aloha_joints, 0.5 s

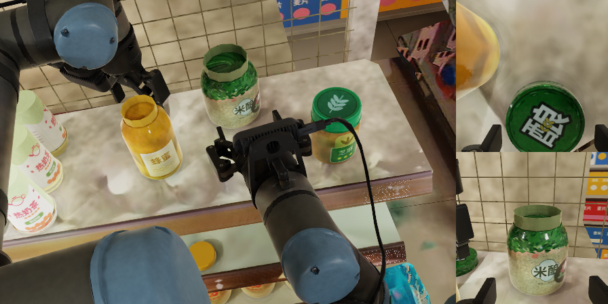R joints -19 -76 -141 8 33 25, 464 2 368, 96 17 -24, 17 -98 0, 88. L joints -82 -102 -80 -88 89 222, 595 198 311, 0 0 -100, 55 83 0, 88. Camera -4 7 908, 61 5 -79, -9 -99 -13
[-1.423, -1.777, -1.391, -1.534, 1.545, 3.873, 1.00, -0.324, -1.330, -2.455, 0.138, 0.575, 0.436, 1.00]

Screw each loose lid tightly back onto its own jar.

[-1.425, -1.779, -1.438, -1.485, 1.546, 3.872, 1.00, -0.324, -1.330, -2.455, 0.138, 0.575, 0.436, 1.00]
